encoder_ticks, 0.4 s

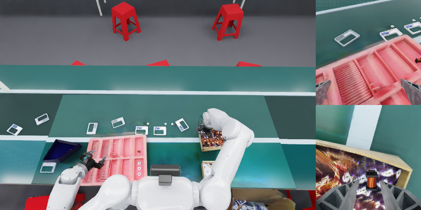R joints 17 -61 -72 -73 46 -3 41, 452 -300 57, 0 0 -100, 97 25 0, 24. L joints 13 43 26 -121 -59 -3 -27, 248 399 177, 74 -31 -60, -39 -92 -1, 83. Camera -97 19 1319, 53 2 -85, 2 -100 -1
2240,1356,1232,1213,2568,2018,2516,24,2194,2534,2339,676,1375,2015,1739,83

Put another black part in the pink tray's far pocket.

2235,1350,1235,1218,2571,2021,2517,1,2194,2534,2339,676,1375,2015,1739,83
